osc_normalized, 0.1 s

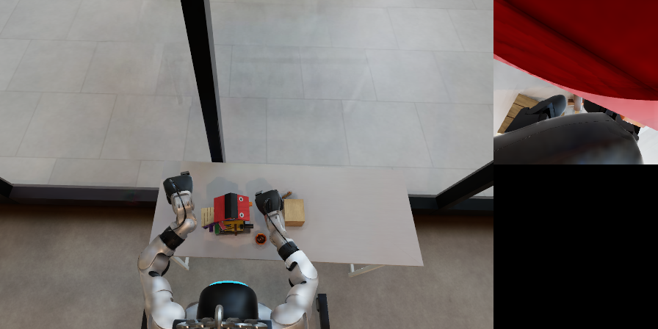R 397 -124 47, 17 -13 -98, 83 56 7, 23, tips -20 73 128, -20 100 122, -51 43 53. L 374 152 198, -2 -4 -100, 100 6 -2, 92, tips 23 22 126, 24 125 126, 47 33 51. Camera 31 -30 1110, 45 -1 -89, 0 -100 2

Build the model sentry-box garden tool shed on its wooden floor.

[0.000, -0.002, -0.020, -0.004, 0.004, -0.006, 0.44, 0.000, 0.000, 0.000, 0.000, 0.000, 0.000, 0.000, 0.000, 0.000, 0.000, 0.000, 0.000, 0.000, 0.000, 0.000, -0.99, 0.000, 0.000, 0.000, 0.000, 0.000, 0.000, 0.000, 0.000, 0.000]
